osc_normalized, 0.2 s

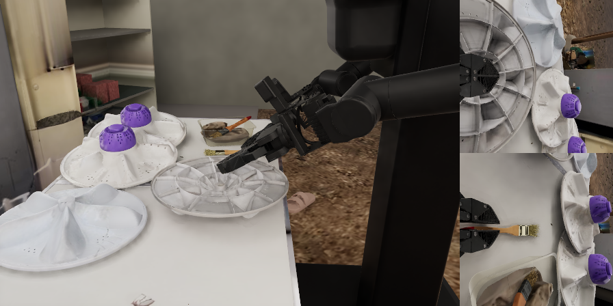R 225 -203 16, 80 16 -59, 19 -98 0, 11. L 256 123 92, 83 -18 -53, -21 -98 0, 0. Camera 162 928 436, 9 -93 -36, -99 -10 0

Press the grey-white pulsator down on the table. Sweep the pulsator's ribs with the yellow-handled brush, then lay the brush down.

[0.004, 0.001, 0.000, 0.002, -0.009, 0.001, 0.48, -0.003, 0.001, -0.001, 0.000, 0.000, 0.000, 1.00]
